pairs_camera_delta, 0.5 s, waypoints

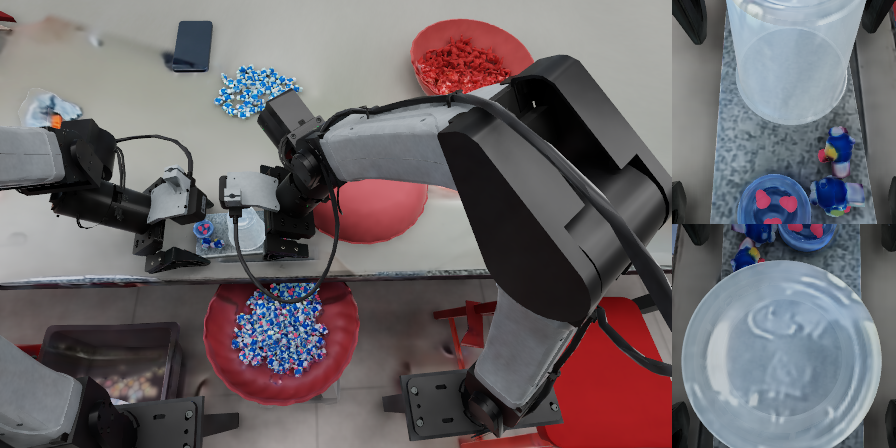R -109 5 605, -54 44 72, -13 -89 44, 98. L -212 11 601, 66 27 70, 9 90 -43, 98. Camera 578, 4 -43 -90

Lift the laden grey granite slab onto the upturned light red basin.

R: position x=+2 y=+5 z=+9 rotation rx=+0.5 ry=+1.7 rz=+0.5 | L: position x=+4 y=+4 z=+5 rotation rx=-0.2 ry=+0.0 rz=-1.1
